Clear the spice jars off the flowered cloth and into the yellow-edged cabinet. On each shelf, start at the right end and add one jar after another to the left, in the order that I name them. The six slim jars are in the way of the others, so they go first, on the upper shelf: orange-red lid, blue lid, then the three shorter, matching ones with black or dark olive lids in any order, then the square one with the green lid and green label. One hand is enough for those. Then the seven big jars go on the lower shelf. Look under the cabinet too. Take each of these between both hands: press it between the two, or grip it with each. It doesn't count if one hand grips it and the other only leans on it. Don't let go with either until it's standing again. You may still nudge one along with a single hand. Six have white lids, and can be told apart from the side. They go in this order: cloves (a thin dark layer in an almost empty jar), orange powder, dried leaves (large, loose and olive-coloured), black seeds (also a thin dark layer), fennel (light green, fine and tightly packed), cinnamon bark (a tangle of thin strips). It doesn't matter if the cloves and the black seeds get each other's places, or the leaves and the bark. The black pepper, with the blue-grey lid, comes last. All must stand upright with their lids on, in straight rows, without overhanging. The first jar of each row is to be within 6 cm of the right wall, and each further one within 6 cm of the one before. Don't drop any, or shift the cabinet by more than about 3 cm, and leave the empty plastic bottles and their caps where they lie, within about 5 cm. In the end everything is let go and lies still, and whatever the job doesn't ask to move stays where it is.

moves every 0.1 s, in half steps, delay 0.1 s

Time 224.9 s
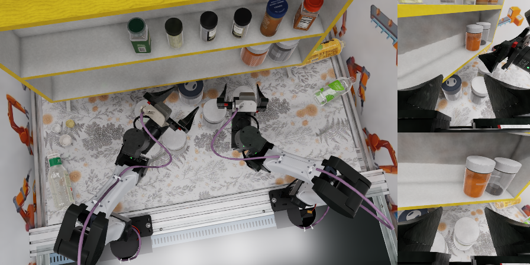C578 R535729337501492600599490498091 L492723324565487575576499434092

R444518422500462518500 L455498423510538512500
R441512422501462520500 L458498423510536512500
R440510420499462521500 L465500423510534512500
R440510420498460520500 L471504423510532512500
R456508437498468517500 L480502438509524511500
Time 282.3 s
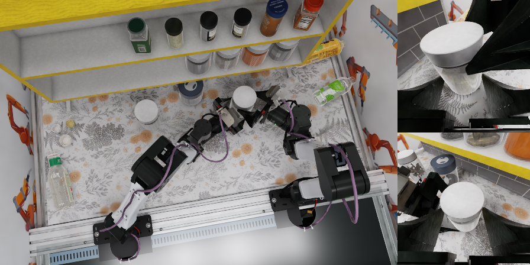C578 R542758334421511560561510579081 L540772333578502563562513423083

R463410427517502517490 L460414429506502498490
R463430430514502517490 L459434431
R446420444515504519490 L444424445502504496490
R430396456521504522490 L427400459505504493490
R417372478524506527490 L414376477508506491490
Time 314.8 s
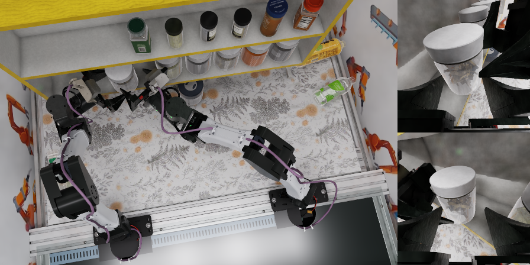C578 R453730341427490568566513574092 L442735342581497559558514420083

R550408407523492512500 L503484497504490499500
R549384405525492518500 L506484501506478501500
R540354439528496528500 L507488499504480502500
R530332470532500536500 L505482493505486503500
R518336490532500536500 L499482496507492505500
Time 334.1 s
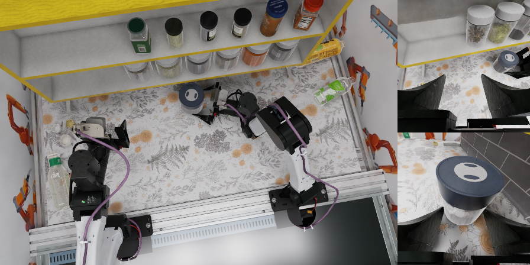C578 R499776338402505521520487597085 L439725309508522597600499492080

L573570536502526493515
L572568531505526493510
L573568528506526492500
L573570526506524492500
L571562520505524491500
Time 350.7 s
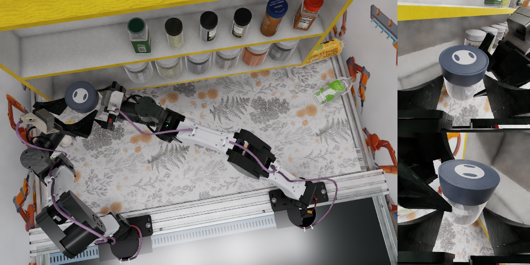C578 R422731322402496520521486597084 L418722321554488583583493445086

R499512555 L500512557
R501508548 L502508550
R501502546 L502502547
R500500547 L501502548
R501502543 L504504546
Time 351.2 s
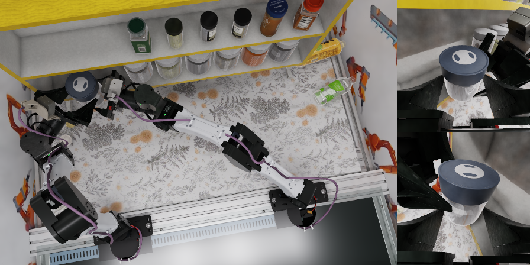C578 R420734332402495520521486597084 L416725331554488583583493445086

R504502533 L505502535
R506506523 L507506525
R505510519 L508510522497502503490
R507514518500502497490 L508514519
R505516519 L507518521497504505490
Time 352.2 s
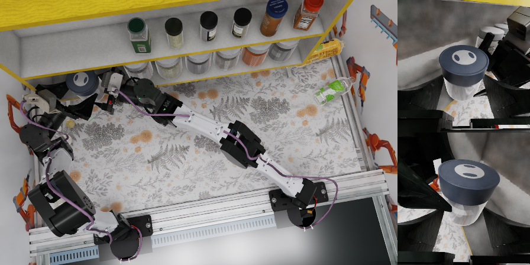C578 R420735335402495520520487597084 L416727334554489583583493445086

R507518512499502496490 L510518515
R506516511499502496490 L507518512
R502516506 L504518507
R501516502 L503518503
R500516500 L501516502
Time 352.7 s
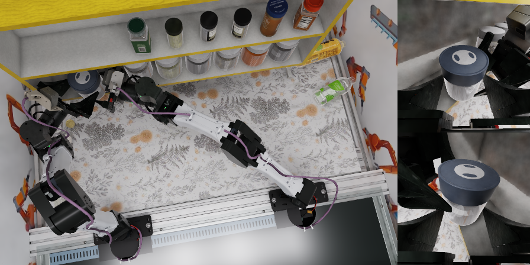C578 R420735337402495521521487597084 L416727336555489583583495444086

R500516500 L501516502
R500516500 L501516502
R500516500 L501516502
R500514500 L500516500
R500514500 L500516500
R500514500 L500516500
R500514500 L500516500
R500498500499500498490 L500508500499500496490
R500484500501500502490 L500500500501500494490
R502482499 L500500500501500494514
R500484497 L500498500501500494510
R500484497 L487498472499498496508
R499484498 L474494443499494496500
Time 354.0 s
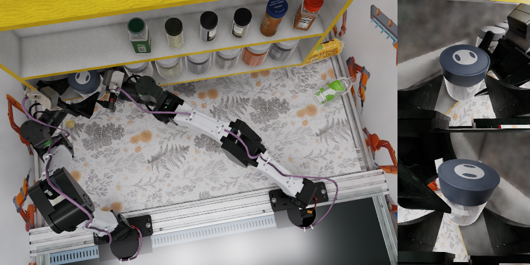C578 R421735337402496520520485597084 L416727337556489582582495443093

R499484498 L476494445499494496500
R499484498497504503490 L479490424500490497500
R499486498495504504490 L483480413502486499500
R500486500495504504490 L485472396504482499500
R501486504495504504490 L488470416506486501500
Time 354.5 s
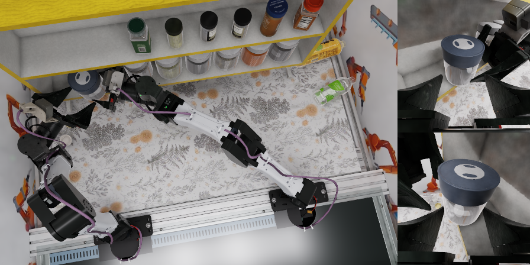C578 R421735337402496519519484597084 L414730326553491584584490446094

R501486504497514503490 L476454424511476504500
R503486503498522504490 L475446422514468504500
R503486503500528503490 L477446415514464504500
R506486501501528502490 L476448429514466504500
R507488499501536502490 L476458458511472501500
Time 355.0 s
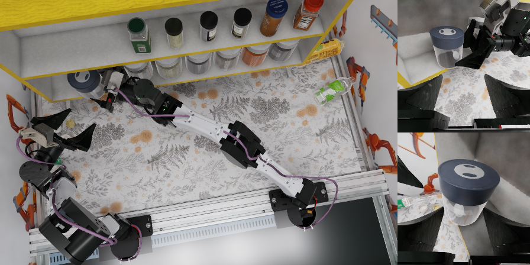C578 R420735338404495528528488595084 L414729310548493587587492451094

R510490500503544500490 L475470479509478495500
R514494501503550500490 L477474491508480494500
R518496503503554500490 L475474492509480495500
R522498508502556499490 L474474493509480498500
R525500511502556499490 L474474493509480498500
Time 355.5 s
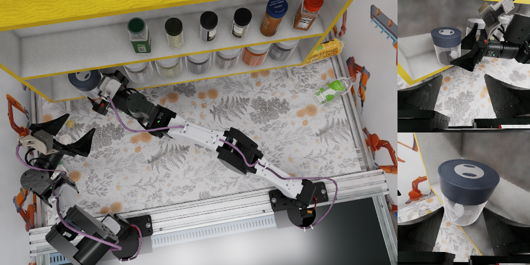C578 R421735338415495552552489584084 L414728307546492588588492453094

R529500520502558499490 L478472495510482500500
R531502529503556497490 L484474500511484501500
R531502531504546499490 L485480504508488501500
R532504533503536497490 L488488505506490501500
R530504530503526497490 L490494503503494500500
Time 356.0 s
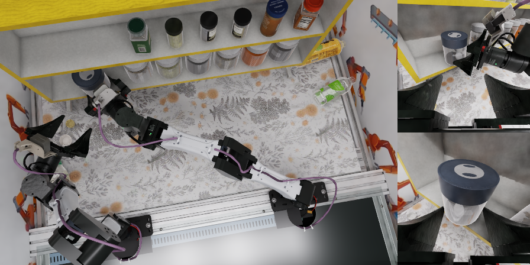C578 R423735338432496573573489567084 L412725306540489591591493459094

R528504531504522499490 L496496501
R527506530504520499490
R527506530504520499490
R523506528504518499490
R519506523504514499490
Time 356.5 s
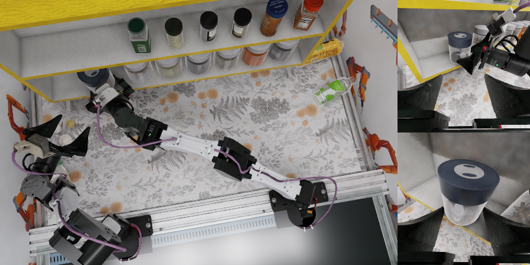C578 R426735341439496579579489560083 L411724306538488592592493461094

R515506521506510498490
R512506518506508498490
R512506518506508498490
R512506518504508499490
R511506517504508499490
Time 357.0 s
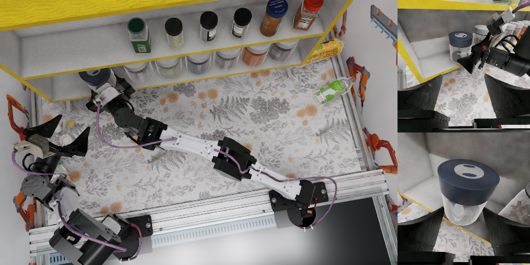C578 R427735342442496581581488558083 L411724306538488592592493461094

R509506514503506497490
R506506513
R505506509
R504506507
R501506504
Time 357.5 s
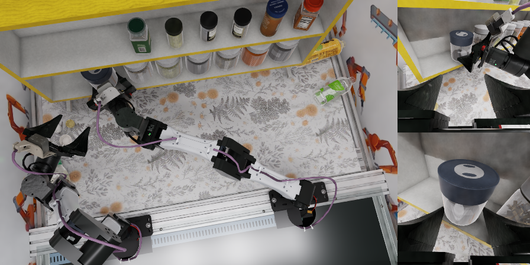C578 R428735343444494583583487555083 L411724306538488592592493461094

R499506498
R497506497
R496506495
R496506495
R497506497
R497506497
R497506497
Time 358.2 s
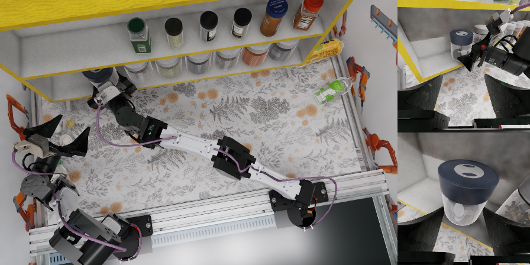C578 R429735344445494583583487554083 L411724306538488592592493461094

R497506497
R497506497
R497504497
R497504497
R497502497
R497502497
R497502497
R500496497500498500514
R503490497500498500512
R513486479500498500510
R524468460502498506500
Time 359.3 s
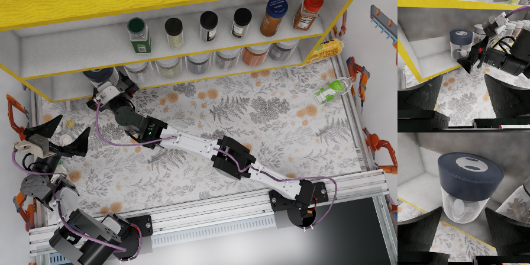C578 R429738344445497583583485554094 L411724306538489592592493461094

R536462442502498506500
R543458436
R546454426
R549450421504500505500
R560422428506504511500
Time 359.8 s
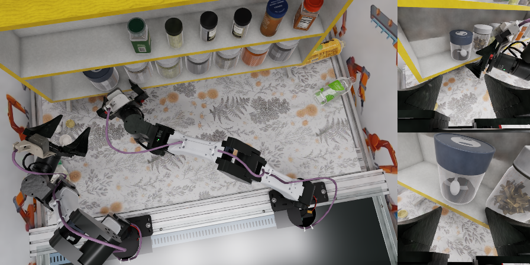C578 R437742337445501583582482555094 L411724306538489592592493461094

R573408435504508517500
R557406453505508522500
R565396462504510527500
R571366467507512533500
R557350471509510539500
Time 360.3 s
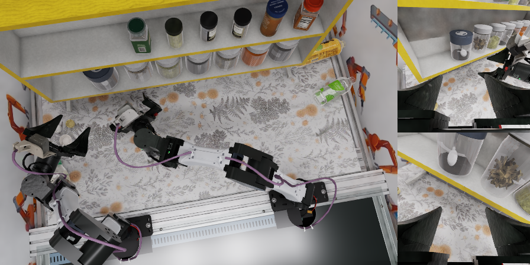C578 R449749329448510585580472553094 L411724306538489592592493461094

R531336477510506546500
R508350481510504546500
R527366476507506541500
R510378453510502541500
R495382434510496541500
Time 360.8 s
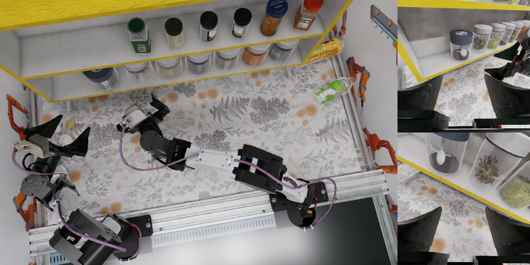C578 R455744327452510587583472549094 L411724306538489592592493461094

R477380428511494545500
R478382435510494544500
R485388450509496542500
R490394462509496539500
R491398466509496539500
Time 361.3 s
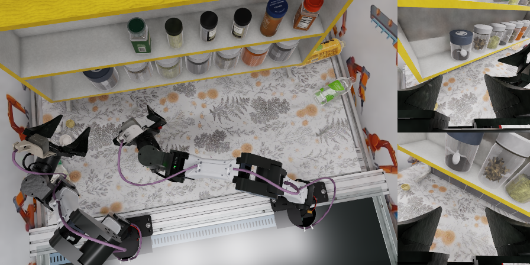C578 R452743317448507585581474552094 L411724306538489592592493461094

R489402468508496538500
R491406466506494536500
R490410469506494536500
R490412469505494535500
R490416469507494533500
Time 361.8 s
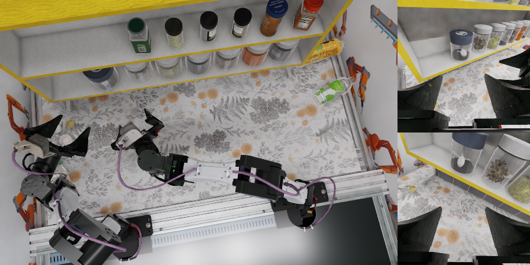C578 R450742314446505584581476553094 L411724306538489592592493461094

R492416471507496533500
R493416475507496533500
R496418480505496532500
R497420484505498532500
R497422484504498530500
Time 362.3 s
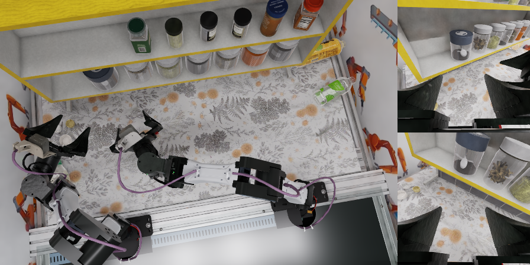C578 R449741312445504583581477554094 L411724306538489592592493461094

R497422484504498530500
R499424486506498529500
R501428489504498527500
R505434496503500523500
R506442501504502520500
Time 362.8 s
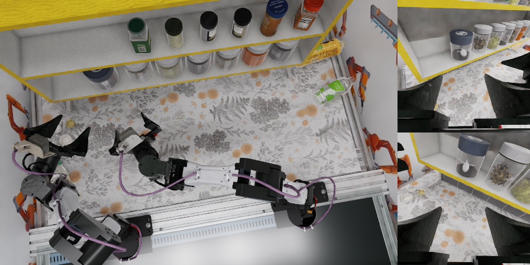C578 R448738310444501583581481555094 L411724306538489592592493461094

R504454502503502516500
R501476502502500509500
hold
R498506501
R498508501
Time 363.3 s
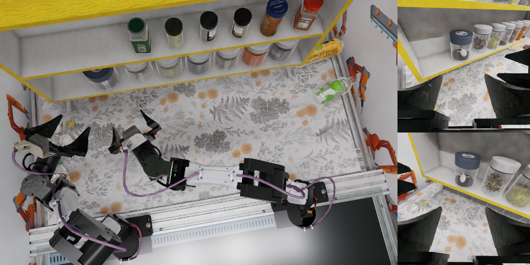C578 R448730310445494583583488554094 L411724306538489592592493461094

R498508501
R498508501
R500508500
R500508500
R500508500
R500506500
R498506501
R500504500
R500504500
R499504498
R500504500
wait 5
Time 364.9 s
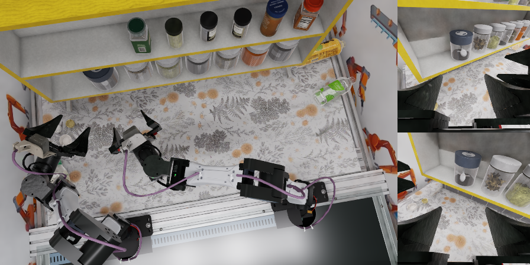C578 R449731310445495583583487554094 L411724306538489592592493461094

hold
hold
hold
hold
hold
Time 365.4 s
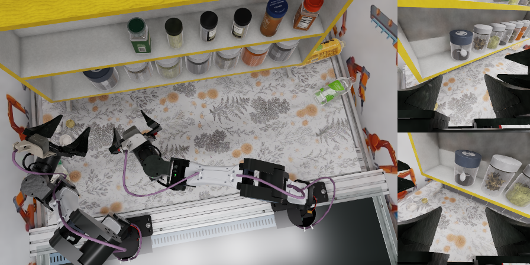C578 R449731310445495583583487554094 L411724306538489592592493461094

done
